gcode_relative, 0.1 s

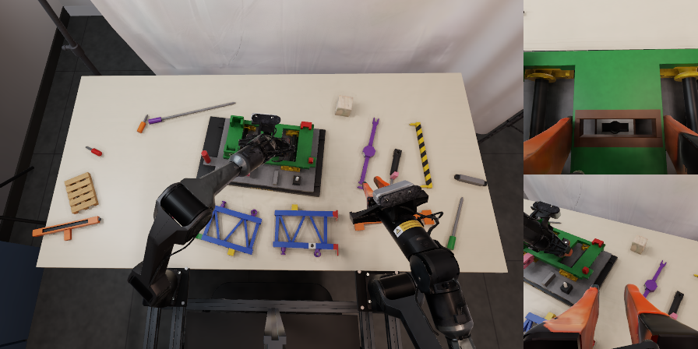R 220 -230 289, 83 23 -51, 30 -95 4, 26. L 425 9 68, 48 -7 -88, -13 -99 1, 76. Camera 2 -3 980, 33 3 -94, 2 -100 -3

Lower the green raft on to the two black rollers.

T1 G91 G1 X0.0 Y0.0 Z0.0 A0.0 B0.0 C0.0 S25.1
T2 G91 G1 X-0.2 Y-0.6 Z-0.1 A0.0 B0.0 C0.0 S34.8
